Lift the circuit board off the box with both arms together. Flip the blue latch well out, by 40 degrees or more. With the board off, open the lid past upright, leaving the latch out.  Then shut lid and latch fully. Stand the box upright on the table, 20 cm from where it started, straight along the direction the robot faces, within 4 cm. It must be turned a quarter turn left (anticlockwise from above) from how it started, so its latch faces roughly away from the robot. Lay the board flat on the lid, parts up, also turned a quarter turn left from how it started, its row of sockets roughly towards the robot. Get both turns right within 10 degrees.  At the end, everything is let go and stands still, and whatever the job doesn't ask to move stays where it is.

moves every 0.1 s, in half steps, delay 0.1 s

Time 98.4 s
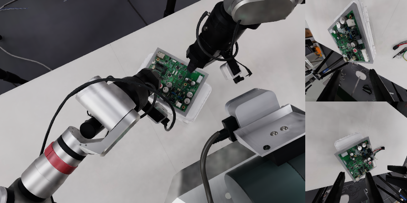C579 R529676308473592472423462448046e607598319 L494679297528586543427548451064e436627219

R514492478506518494500 L481498515504516509500
R509494482502512496500 L486500509502510508500
R509502482503512495507 L488504510503512506505
R511508479506516494507 L485510512505516507505
R513510475506516494500 L482512513504516509500
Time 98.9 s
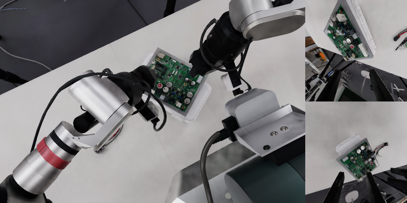C579 R532675303475595480414468459052e609596319 L490679300528586543418544464068e434624221

R511510483503512495500 L489508508501510507500
R513512480503512495500 L488508510503510506500
R515512476504518493500 L485512510504516509500
R515514472502518492500 L482514513502516508500
R511512479502510496500 L487510511502512505500
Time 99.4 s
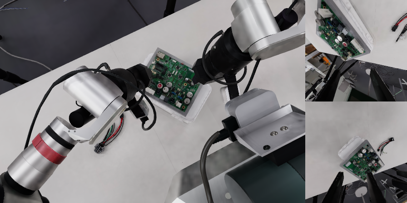C579 R535677298477597488407475473052e609598319 L487681303527586542411539477068e434622223

R512512477502510496507 L486510509503512506500
R513512475504518493507 L485512510504516509500
R513514471504518493500 L482512513504516509500
R511512479503512495500 L485508510503510506500
R512512477501512494500 L486510509503510506500
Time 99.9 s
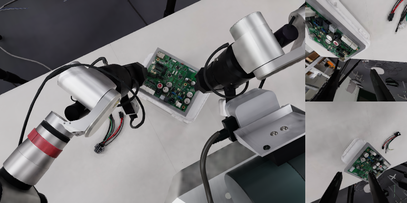C579 R538680294480598494403480485059e608602318 L483683306527587542407534489068e433620224

R513512475503516495500 L485512510504516509500
R513514471503516495500 L482514513504516509500
R510510476501512494500 L485510510503512506500
R509512478501512494507 L486510509501510507505
R512514477503516495507 L485512510502514508505
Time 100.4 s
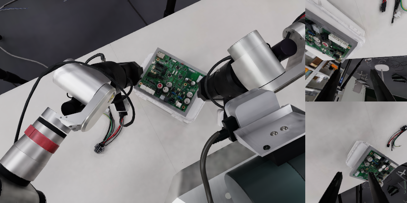C579 R540682289485599500401485499061e605606318 L479686309526587541404527503070e433619226

R515516472504516493500 L486512513505516507500
R512514477503512495500e473506504 L490512511503512506500
R510514476502512496500e471498507 L491512509503512506500
R509516480503512495500 L490512511503514506500
R510518476503512495500 L487512511502514508500
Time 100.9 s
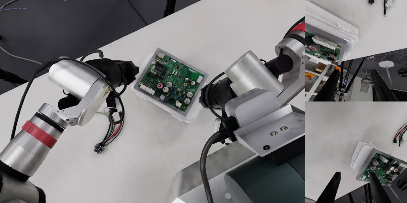C579 R543686283490599505401490513065e599610318 L475688312525588541403520517072e433618228

R511518479503514495500 L489512512503514506500
R513520475501514494507e462506503 L490512511503512506500
R512520477504516493507e454502505 L488514510502512508500
R509518482506514494500 L490512511503514506500
R511520479503514495500 L487512511503514506500
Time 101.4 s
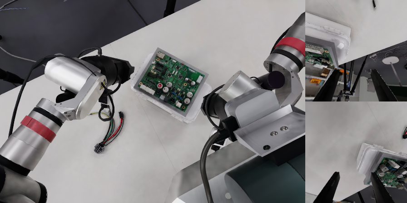C579 R546690278497599510404494528071e591614318 L472691315525588541405513530072e434617230

R508514484500508496500e470498502 L492508507503508504500
R508514484502508496500e461492504 L494508506503508504505
R507516486505512496500 L491512509503512506505
R511520479503512495500 L489514512502514508500
R512520477503514495500 L489514512502514508500
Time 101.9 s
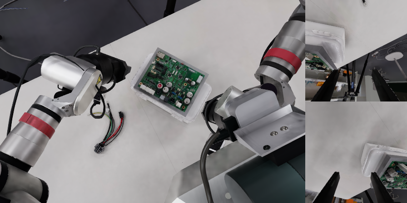C579 R548694275502599513408496539071e584616317 L469693317524588541409506540076e435617232

R508512484500508496500e462494500 L494508506503508504500
R506514489502504496506e463490501 L496510503501506503500
R505518491504508497506 L495516504503508504500
R507520488502508496500 L494518506503508504500
R507520486502506496500 L495518504501506503500
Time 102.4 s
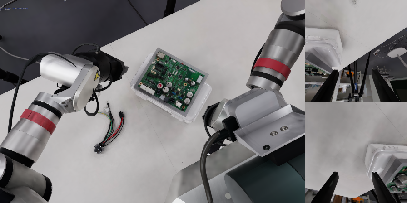C579 R550698271506599515412499547077e577618315 L467696319524588541412502547076e436618234

R507518486502506496500e474504493 L495516504501506503500
R505512491e473492499 L498508504
R500510500 L500510500
R501514498 L503514499
R500514496 L503518499
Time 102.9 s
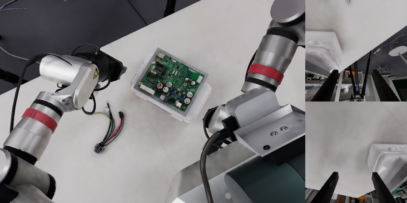C579 R551701270508598516413499550077e574619314 L466699320524588541413500549076e438619235

R501514494 L501518498
R503514495498500499500 L501516498
R503512495 L502514496
R501512494e490500497 L504512497499502502500
R501512494e490500497 L503512499
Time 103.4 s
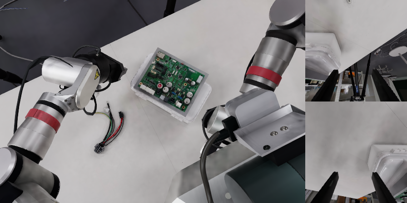C579 R551704270508599515413500550077e574620313 L466702319523588541413500550076e439620235

R501508498 L503510499
R501508498 L500508500
R499508497500502500500 L501510498
R500506496 L503508499
R501506494 L504510497
